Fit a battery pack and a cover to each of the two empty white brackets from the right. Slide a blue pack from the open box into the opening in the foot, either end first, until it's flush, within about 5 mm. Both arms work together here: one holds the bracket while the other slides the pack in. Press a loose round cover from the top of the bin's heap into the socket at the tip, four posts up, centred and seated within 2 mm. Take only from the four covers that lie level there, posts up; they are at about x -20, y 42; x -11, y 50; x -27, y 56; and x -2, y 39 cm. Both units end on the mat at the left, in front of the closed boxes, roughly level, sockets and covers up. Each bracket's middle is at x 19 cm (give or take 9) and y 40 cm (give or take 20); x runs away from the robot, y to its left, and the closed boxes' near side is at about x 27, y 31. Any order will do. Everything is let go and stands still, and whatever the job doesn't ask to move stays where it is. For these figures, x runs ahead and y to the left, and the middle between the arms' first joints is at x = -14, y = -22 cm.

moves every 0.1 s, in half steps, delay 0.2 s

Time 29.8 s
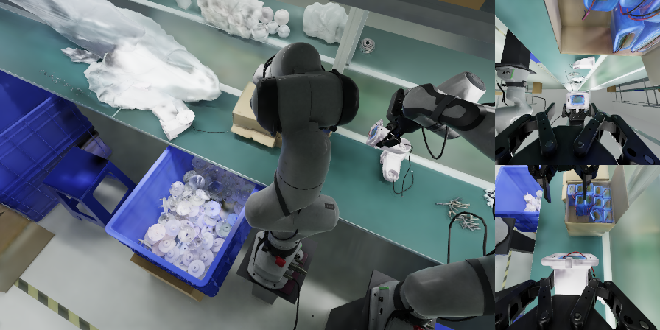C559 R623726417469594515543500590064e633614300 L585719431587536466537497593088e531618363

R454520481500484496490 L389502513497500521500
R455522479499484494490 L389502513497500521500
R458522480499484494490 L389504513497498521500
R459522481501484493490 L388506514497498521500
R457522482502484495490 L386506514497498521500
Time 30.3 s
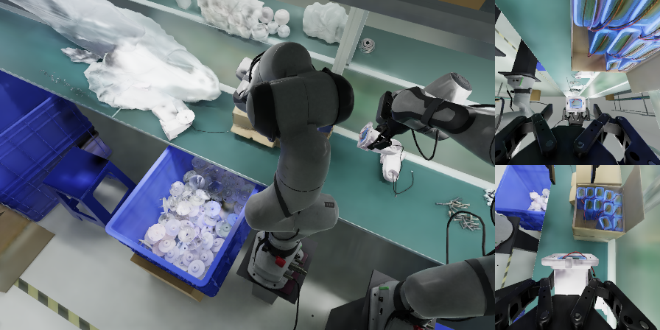C559 R615727416469594512536500593064e632614300 L569720433583545469536499593089e528617361

R459522481502484495490 L388508514495498522500
R459522481501484493490 L386508514496498524500
R459522481499484494490 L386510514496498524500
R459522483499484494490 L387510516497498523500
R458524484500484496490 L385514517497496521500
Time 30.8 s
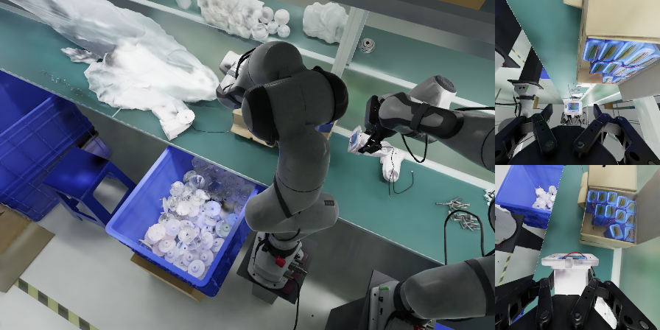C559 R605730413470595510527498596064e630614300 L550721436578556472533500594089e525617360

R458524486502486495490 L383516518497496521500
R458526486502486495490 L383520518495496522500
R458526484501486493490 L379524520495498522500
R458526484499484494490 L378526518495498522500
R458526486499486494490 L378528518497498521500
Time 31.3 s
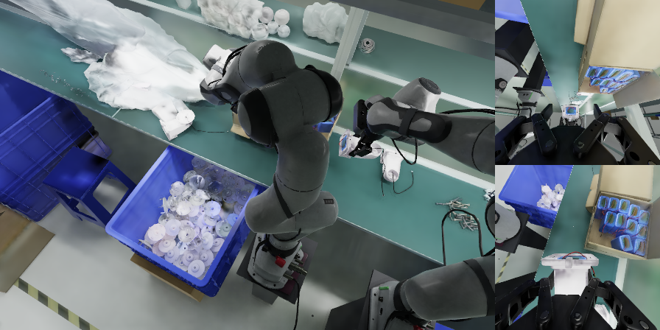C559 R597732411471595508520497598064e629614300 L534721438574563476530501595089e523617360

R459526488499486494490 L378530516497498521500
R458524490499486494490 L376530512497498521500
R458524490500486496490 L377530510497500521500
R457524493502486495490 L376532508497500521500
R456524496502486495490 L375534506497500521500
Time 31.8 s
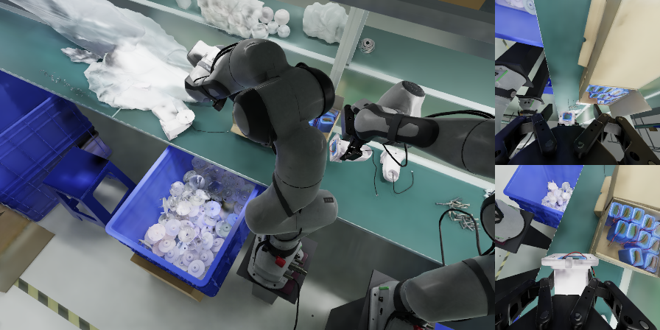C559 R589734408473596506511497599064e627614302 L516724441567571480526502596089e521619362

R456524496501484493490 L377534505497500521500
R456524496499484494490 L376536502497500521500
R455524498499484494490 L374538498497498523500
R455524503500486496490 L376538497497498523500
R453524504500486496490 L376538493497498523500
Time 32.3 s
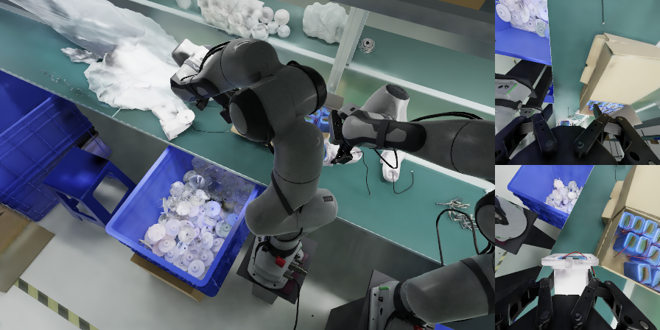C559 R579737406474597504502496600064e624615304 L497728442559579484523503597089e518620365

R453524504499486494490 L376540488497498523500
R453524504499484494490 L380540487497498523500
R454526505499484494490 L380544482497498523500
R452526506499486494490 L381546479496498526500
R454526505500486496490 L382546477496498526500
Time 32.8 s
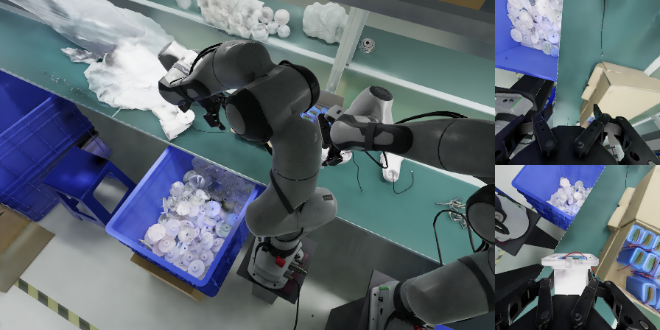C559 R571740405476597502494496600064e622616307 L481733442550586488520502598089e515622367

R453526508500486496490 L386550471496498526500
R453528508499486494490 L388552465496498526500
R453526508499484494490 L391554459498498525500
R451528509499484494490 L397558452498496525500
R451528509499486494490 L401560446498496525500
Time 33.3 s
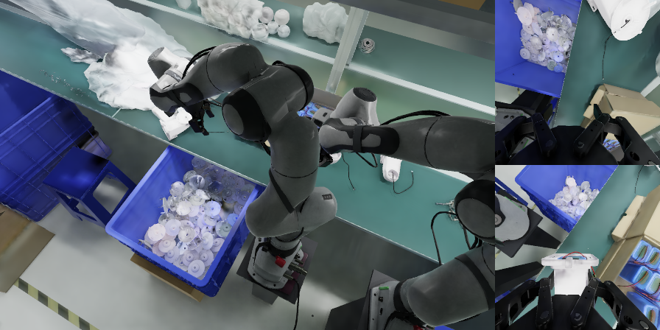C559 R562743405478598500484496599064e618618311 L461740439536593493516501599089e513623368

R451528509499486494490 L406562444498496525500
R452528511499486494490 L409564440497496523500
R452528511499486494490 L413566439497498521500
R453528513499486494490 L415566438496498520500
R453530513499486494490 L416570437496498520500
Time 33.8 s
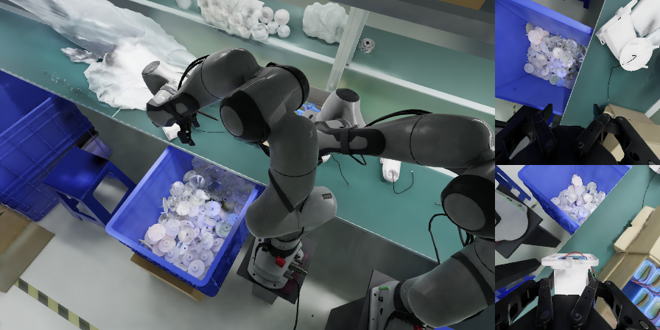C559 R554745406480598499475496597064e615620316 L448749433524597497512500599089e512623368

R453530513498484495490 L419574438496498520500
R453530513497484493490 L422574439496498520500
R453530513497484493490 L427580441496496520500
R453530513497484493490 L431584444498496521500
R455530512497484493490 L435584448500496520500
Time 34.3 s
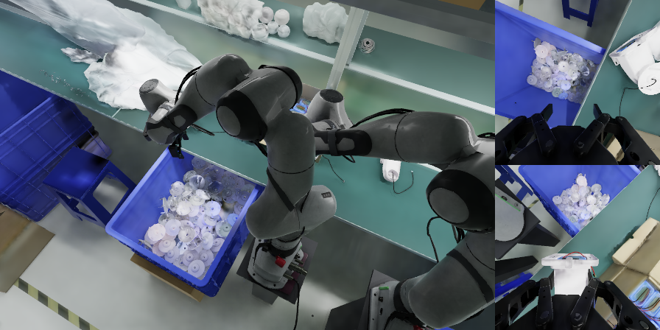C559 R544749408482598499465495594064e611624321 L434761424511599499509500600089e508626371

R457530511497484493490 L443590451500496515500
R457530511494484492490 L448594453499496512500
R457528511494484492490 L452596456499498507500
R456528514494484492490 L455602459
R456530514497484493490 L458606462
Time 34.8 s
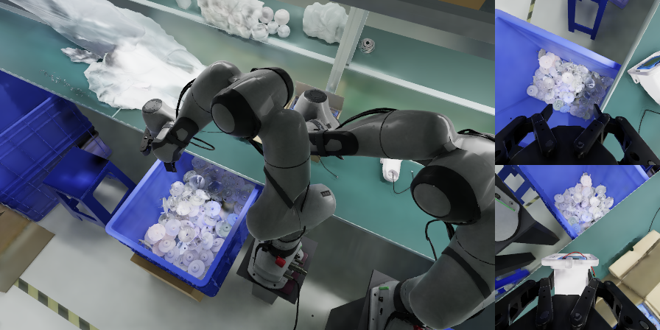C559 R537752409484599498458495591064e607628326 L426773417502600501507499600089e505630375

R456532514497484493490 L463606466
R457532511497484493490 L465608472
R457532511497484493490 L469612479
R457530513497482493490 L472612482
R457532513496482491490 L477616482
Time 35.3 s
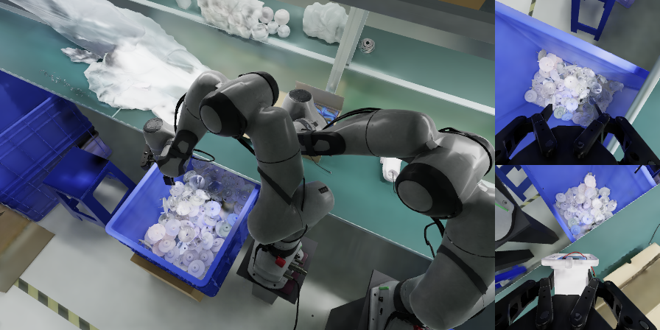C559 R528756412487599497450496587064e601634331 L422791410500600501507499600089e496639381

R456534514496482491490 L478620481
R456534514496482491490 L481618482
R458538515497484493490 L481620482
R459540516497484493490 L482622484
R463542515497484493490 L482620484
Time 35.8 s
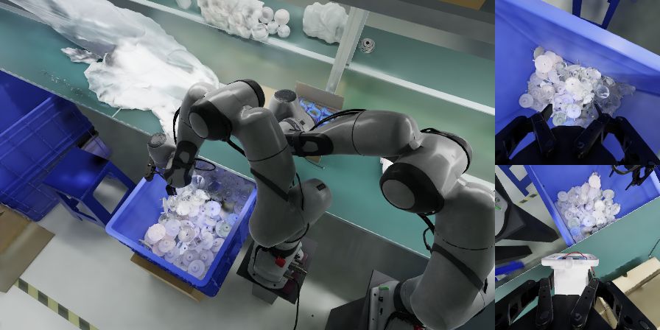C559 R519759414489599496443497582064e597641335 L422808406500600500507500600089e488650385

R465544516497488493490 L483622486
R465546516496492495490 L483624488
R467546515496494495490 L484620490
R476538511496494495490 L486598493
R482536508498496495490 L486588498
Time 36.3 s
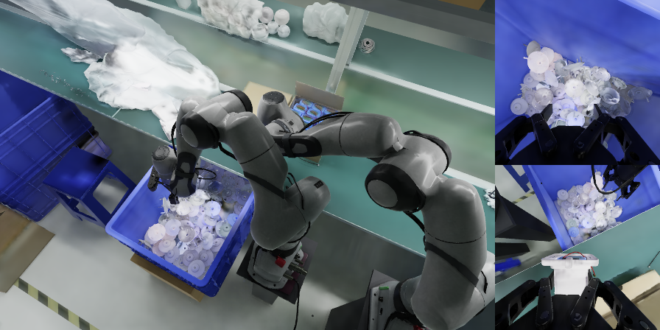C559 R513764416490599496439498579064e592647339 L421823404500600500507501600089e481662387

R485532507498496495490 L487576499
R489528505498496495490 L487570501
R491526504498496495490 L490566498
R493526503497498493490 L492562497
R495524502497498493490 L492556497
